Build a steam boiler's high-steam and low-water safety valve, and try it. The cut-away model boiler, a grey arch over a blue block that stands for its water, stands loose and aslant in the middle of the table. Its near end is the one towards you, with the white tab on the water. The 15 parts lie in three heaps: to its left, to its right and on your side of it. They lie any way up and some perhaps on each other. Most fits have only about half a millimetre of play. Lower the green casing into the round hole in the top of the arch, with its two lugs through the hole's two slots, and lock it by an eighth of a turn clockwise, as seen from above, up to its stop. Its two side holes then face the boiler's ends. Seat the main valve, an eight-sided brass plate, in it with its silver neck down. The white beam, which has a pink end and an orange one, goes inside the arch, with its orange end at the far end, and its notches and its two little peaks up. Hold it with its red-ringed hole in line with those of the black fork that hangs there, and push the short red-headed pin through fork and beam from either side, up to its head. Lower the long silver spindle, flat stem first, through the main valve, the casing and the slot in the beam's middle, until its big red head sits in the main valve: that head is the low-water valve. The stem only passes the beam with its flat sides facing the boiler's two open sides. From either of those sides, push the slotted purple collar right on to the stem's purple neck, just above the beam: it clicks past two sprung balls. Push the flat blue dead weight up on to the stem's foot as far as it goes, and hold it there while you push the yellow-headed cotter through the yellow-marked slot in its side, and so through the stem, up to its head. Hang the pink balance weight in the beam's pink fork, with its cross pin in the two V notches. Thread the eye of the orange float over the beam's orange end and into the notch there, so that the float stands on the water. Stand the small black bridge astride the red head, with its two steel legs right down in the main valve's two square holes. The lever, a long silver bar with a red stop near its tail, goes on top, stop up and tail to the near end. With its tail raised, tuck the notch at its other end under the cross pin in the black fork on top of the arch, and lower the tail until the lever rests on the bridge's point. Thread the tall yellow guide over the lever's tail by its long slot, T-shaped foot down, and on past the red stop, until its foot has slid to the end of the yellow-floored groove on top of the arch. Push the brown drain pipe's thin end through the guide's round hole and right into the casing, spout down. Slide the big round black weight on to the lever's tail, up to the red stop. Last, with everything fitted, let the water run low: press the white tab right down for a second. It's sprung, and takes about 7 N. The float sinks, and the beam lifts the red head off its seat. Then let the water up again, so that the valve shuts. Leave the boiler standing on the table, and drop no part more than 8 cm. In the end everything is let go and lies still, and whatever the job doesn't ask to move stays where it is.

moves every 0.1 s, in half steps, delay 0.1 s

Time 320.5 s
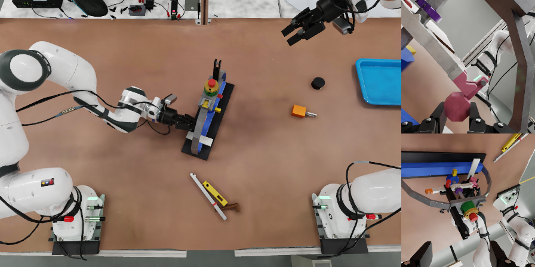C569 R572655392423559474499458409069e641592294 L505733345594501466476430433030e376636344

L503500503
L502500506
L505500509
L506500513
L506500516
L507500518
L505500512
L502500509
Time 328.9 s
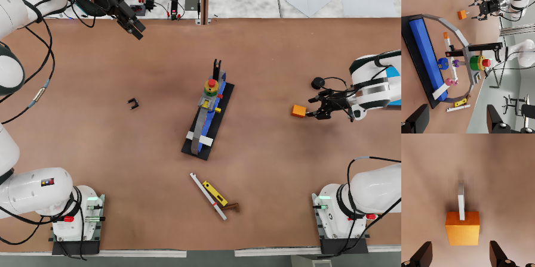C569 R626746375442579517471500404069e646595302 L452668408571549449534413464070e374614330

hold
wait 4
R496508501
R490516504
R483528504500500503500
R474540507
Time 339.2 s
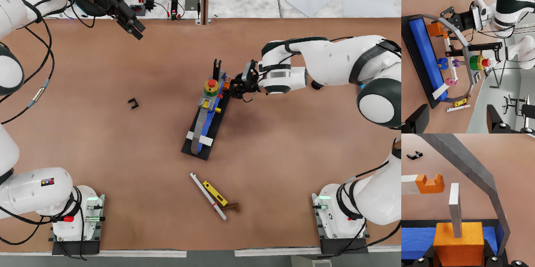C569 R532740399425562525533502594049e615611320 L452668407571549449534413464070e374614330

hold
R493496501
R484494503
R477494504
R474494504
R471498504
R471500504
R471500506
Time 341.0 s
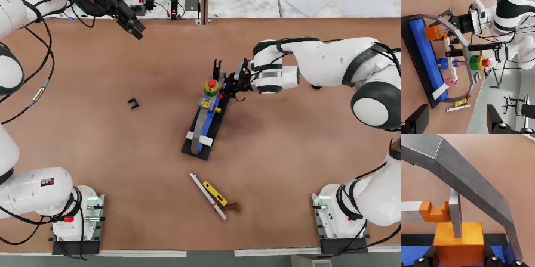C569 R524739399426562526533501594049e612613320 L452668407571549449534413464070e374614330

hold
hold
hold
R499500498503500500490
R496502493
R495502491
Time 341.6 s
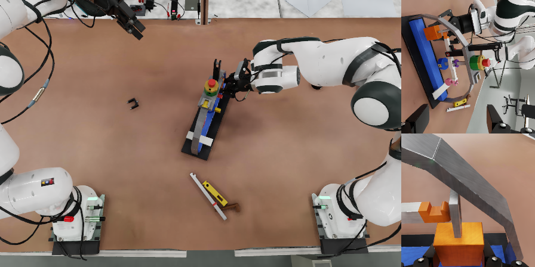C569 R524739399426562526534502594049e612613320 L452668407571549449534413464070e374614330

R496502493
R499502496
R502502496
hold
R502502496
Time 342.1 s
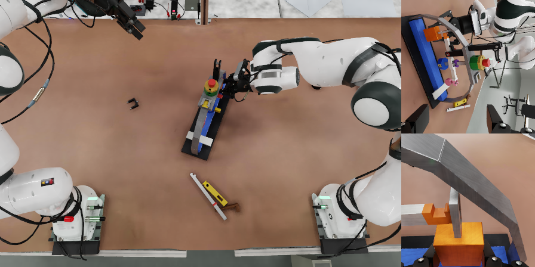C569 R524739398425561526535502594049e612613320 L452668407571549449534413464070e374614330

R502502496
R502502496
R502500496
R502500496
hold
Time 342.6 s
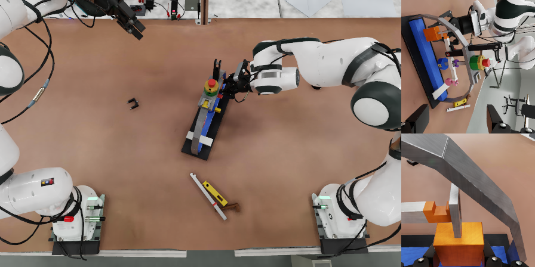C569 R524739398426561526534501594049e612613320 L452668407571549449534413464070e374614330

hold
R499498496
R499496493
R498496491
R496496490
R498494489
R498494489
R501492492
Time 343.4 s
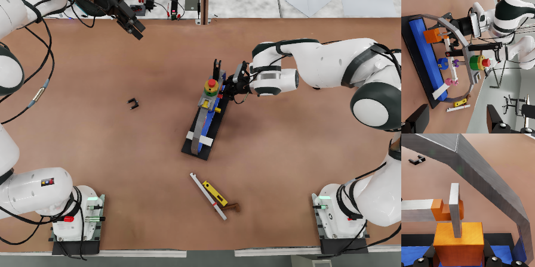C569 R523740397425561526534501594049e611613319 L452668407571549449534413464070e374614330

R500490494
R503490497
R503488500
R503488500
R503488500
R503490500
R503490500
R503492497
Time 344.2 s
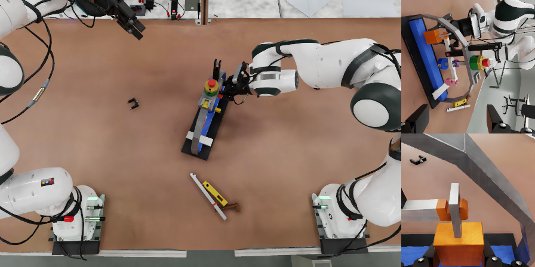C569 R523739396425561526534501594049e611613319 L452668407571549449534413464070e374614330

R503496497
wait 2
R502504499
R503504500
R503508500
R502512499
R500516500501500502490
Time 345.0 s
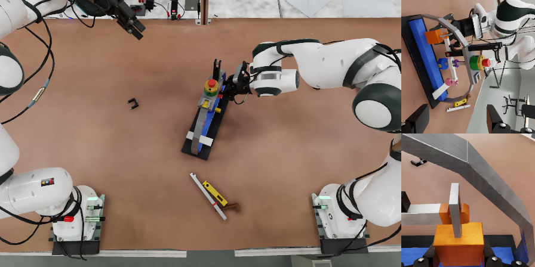C569 R523738396425561526534501594049e611612318 L452668407571549449534413464070e374614330

R500522500
R500526500
R500530500
R500534500
R500538500e480518507
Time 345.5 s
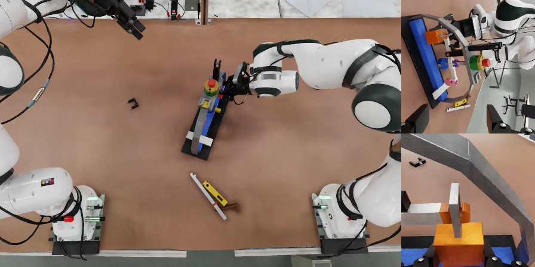C569 R523739396425560528535500594049e611612318 L452668407571549449534413464070e374614330

R501536502e480518507
R501532502
R503528500
R501524502
R501524502
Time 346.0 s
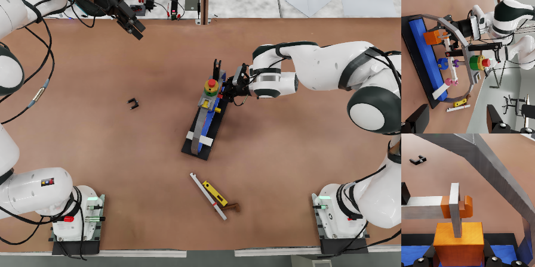C569 R522740395425560527534500594049e609613318 L452668407571549449534413464070e374614330

R503522503
R503518503
R503516503
R503514503
R501512504
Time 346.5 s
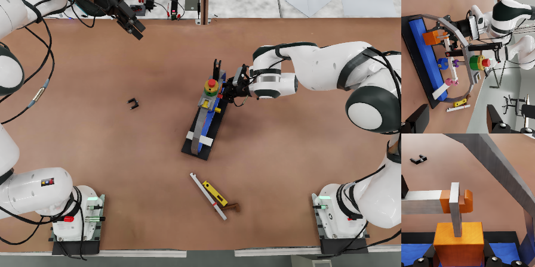C569 R523742395425560527534501594049e609614318 L452668407571549449534413464070e374614330

R501510504
R500508506
R500506506
R500506506
R498504504
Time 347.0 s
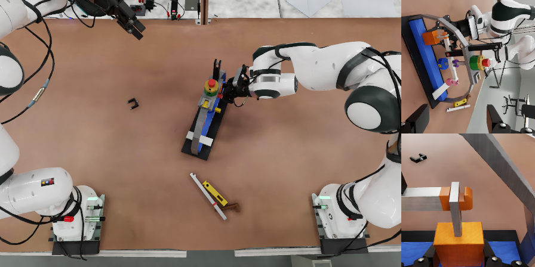C569 R523743395425560527534500594049e609614319 L452668407571549449534413464070e374614330

R498502504
hold
hold
hold
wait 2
R500500503500500500534
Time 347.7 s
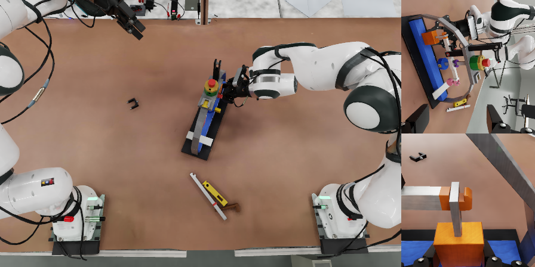C569 R523743395425560527534500594049e608614319 L452668407571549449534413464070e374614330

R501500502500500500534
R500500500500500500534
R502500499500500500526
R508496491500500500514 L497512497500502503500
R517492486 L495526494501504507500
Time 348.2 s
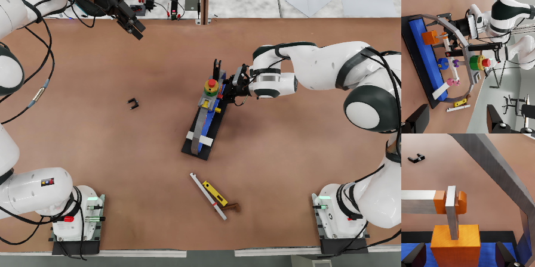C569 R523743396425560527534500594082e609614319 L452668407571549449534413464070e374614330

R534478478e512470471 L487556488506508516500
R552462471e526454459 L480582483510512523500
R574440457501496504500 L469612479517520538500
R585418442504492507500 L463628476521524548500
R603396430507484515500 L462630475524528556500
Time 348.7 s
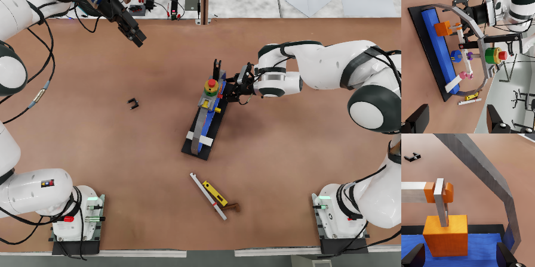C569 R529740398425560529535499593083e611611317 L450679405562558447541418459070e377614330

R618382419511478519500 L462624475526530557500
R624364420515470524500 L461618476527532559500
R622352421517464525500 L456612477528532560500
R610342426517456523486 L455608478527532562500
R599338431514450519486 L452606478527532562500
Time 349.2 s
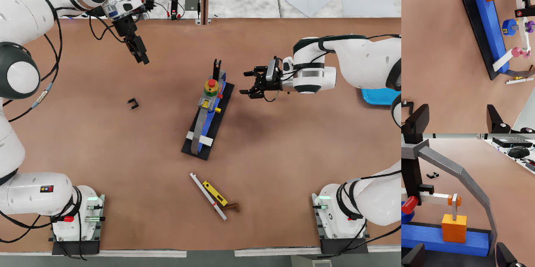C569 R548720393415548523522492597083e626599306 L445702401529581449555442440070e385614330

R589338434508448509487 L452604478527530562500
R581342438500448500500 L452606481527528562500
R577344442492452488500 L449608478527528562500
R573344450487458479500 L446610478525528560500
R570350458482466473500 L442610476524526556500
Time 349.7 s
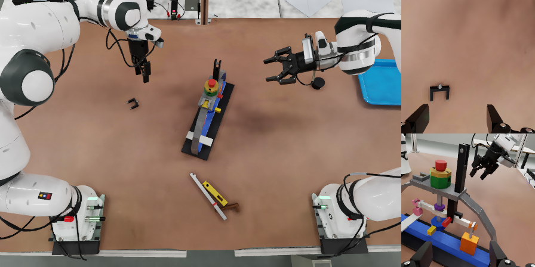C569 R566691387410543498491485599069e640592293 L438723396488591460557473423070e394613328

R570356461481472472500 L439610478523524551500
R562382465482480473500 L442602482520520541500
R558404466483486477500 L447592488516516531500
R545440469484492482500 L459568496511510519500
R535464470487494485500 L470548502508506512500
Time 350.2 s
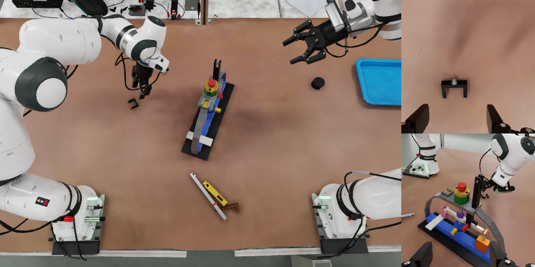C569 R577664385417554483476492597069e645590284 L429742390461588471551495414070e401614327

R523486472490496488500 L481526509507504508500
R516498470489496491500 L489514515507504508500
R514504470489498491500 L495508515508504506500
R514506470489498491500 L496508514508504506500
R512506471489498491500 L496508514508504506500
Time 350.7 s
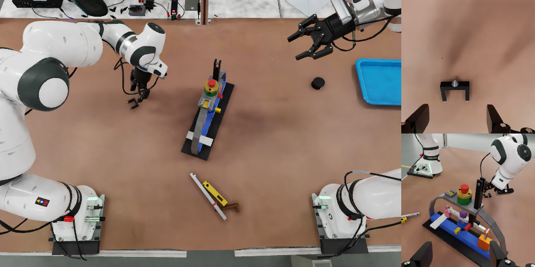C569 R579661385419555482474494596069e645590284 L426745389460587472551496414070e401615327

R512504471489498491500 L496508514507504508500
R509500477492498494500 L499508508505504506500
R507498483 L504506505
R504496489 L505506503
R502498493 L504504502
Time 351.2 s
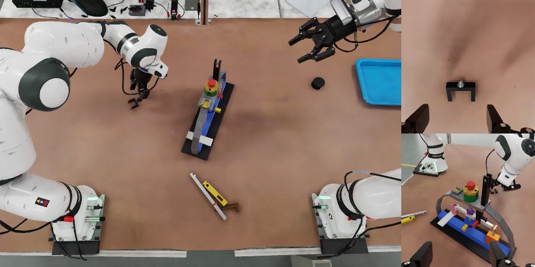C569 R580661382421557478473499596069e645590283 L426746391456587475549500413070e402615327

hold
R500504497
R500504497 L500498503
R499504498 L500498503
L500498503
L500498503
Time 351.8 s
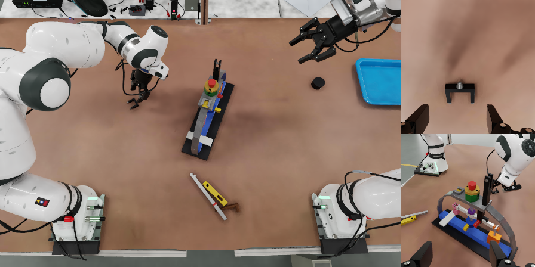C569 R580661382421557478473500596069e645590282 L426747391456586476549500413070e402616327

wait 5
L495508497
L490516495
L487528490
L482536489
L480542486
